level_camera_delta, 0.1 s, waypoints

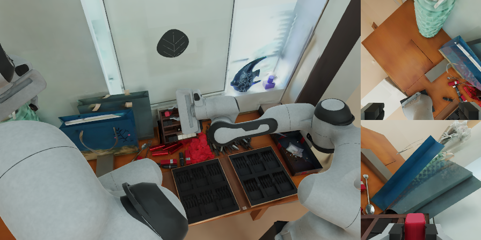R -39 770 693, -97 25 5, -17 -78 60, 20. L -414 458 395, 0 100 0, 48 0 88, 78. Camera 965, 0 76 65, 100 0 0

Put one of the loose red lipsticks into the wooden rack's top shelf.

R496505501498500499496 L500499500500500500500
